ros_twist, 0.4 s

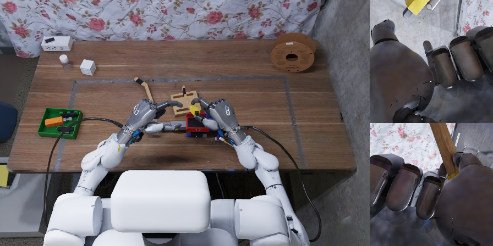R 464 -60 265, 45 85 -28, -65 9 -75, 12, tips -49 -153 231, -48 -175 232, -23 -145 131, -4 -146 130, 13 -153 123. L 389 -12 329, 20 -93 -32, 74 -7 67, 55, tips -66 141 220, -67 208 219, -29 158 121, -10 158 117, 5 162 110. Camera -166 -42 1252, 50 1 -87, 1 -100 0

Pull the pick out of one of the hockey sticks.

right_twist: {linear: {x: -0.011, y: 0.052, z: 0.001}, angular: {x: 0.24, y: 0.03, z: 0.01}}
right_gripper: {position: 0.000}
right_thumb: {thumb_x: 0.000, thumb_y: 0.000, thumb_z: 0.000}
right_index: {index_x: 0.000, index_y: 0.000, index_z: 0.000}
right_middle: {middle_x: 0.000, middle_y: 0.000, middle_z: 0.000}
right_ring: {ring_x: 0.000, ring_y: 0.000, ring_z: 0.000}
right_little: {little_x: 0.000, little_y: 0.000, little_z: 0.000}
left_twist: {linear: {x: 0.000, y: 0.000, z: 0.000}, angular: {x: 0.00, y: 0.00, z: 0.00}}
left_gripper: {position: 0.054}
left_thumb: {thumb_x: 0.000, thumb_y: 0.000, thumb_z: 0.000}
left_index: {index_x: 0.000, index_y: 0.000, index_z: 0.000}
left_middle: {middle_x: 0.000, middle_y: 0.000, middle_z: 0.000}
left_ring: {ring_x: 0.000, ring_y: 0.000, ring_z: 0.000}
left_little: {little_x: 0.000, little_y: 0.000, little_z: 0.000}
